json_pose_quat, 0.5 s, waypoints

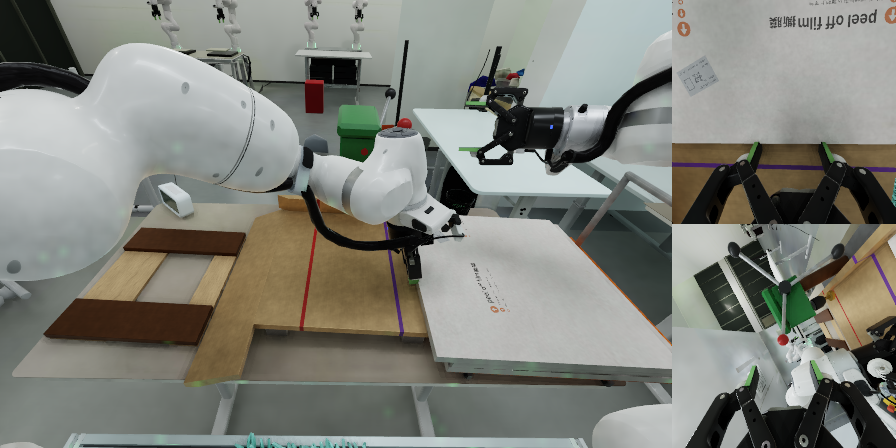R 505 -258 381, 36 92 -14, -39 2 -92, 82. L 401 -190 70, -1 -25 -97, -100 4 0, 82. Camera -72 8 576, 79 -3 -62, -1 -100 3
{"right": {"position": [0.505, -0.258, 0.381], "rotation": [0.656, -0.702, 0.278, 0.000], "gripper": 0.082}, "left": {"position": [0.401, -0.190, 0.070], "rotation": [0.092, 0.687, -0.715, 0.088], "gripper": 0.082}}

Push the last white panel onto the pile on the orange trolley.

{"right": {"position": [0.505, -0.258, 0.380], "rotation": [0.656, -0.702, 0.277, 0.000]}, "left": {"position": [0.397, -0.227, 0.069], "rotation": [0.093, 0.686, -0.716, 0.089]}}
